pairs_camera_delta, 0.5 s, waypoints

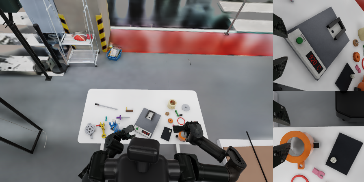R 417 388 1292, 9 56 82, 1 -82 57, 42. L -29 367 1360, 49 12 86, 46 80 -37, 45. Camera 1399, 2 -56 -83

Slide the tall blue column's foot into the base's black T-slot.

R: position x=+1 y=+1 z=-1 rotation rx=-0.7 ry=+0.0 rz=-0.3 grip=-1 | L: position x=-90 y=+42 z=-13 rotation rx=+4.0 ry=-7.1 rz=-20.7 grip=+1
